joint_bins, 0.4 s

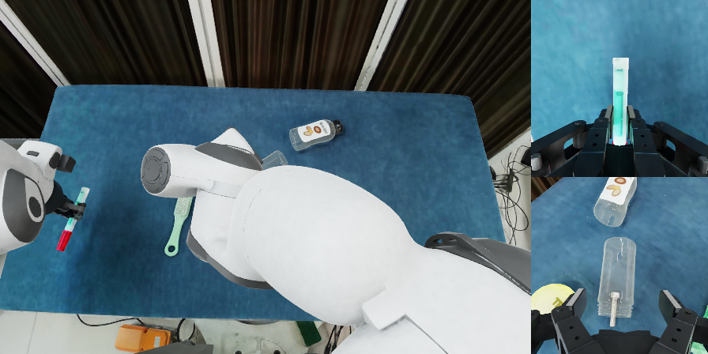R joints 39 23 1 -122 -49 135 81, 490 44 92, 36 -38 -85, -74 -67 -1, 78. L joints 32 -1 -6 -156 -1 154 -11, 362 427 93, 0 -1 -100, -13 -99 1, 14. Camera 181 -6 873, 36 2 -93, 8 -100 1

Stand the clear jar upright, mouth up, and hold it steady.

129 130 126 131 127 122 133 233 128 128 128 128 128 128 128 0
